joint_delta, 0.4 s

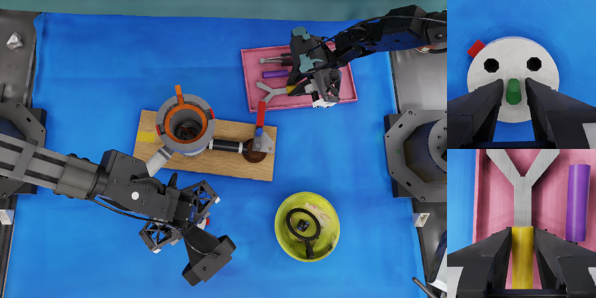R joints -42 7 49 60 29 -103, 155 -171 20, -10 48 -87, 98 18 -1, 16. L joints -17 22 15 -8 45 38, -145 60 29, -14 -10 -99, -64 76 1, 17. Camera -129 7 668, 21 -3 -98, 1 -100 3

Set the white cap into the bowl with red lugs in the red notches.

R500500500500500500484 L503478488502525490483
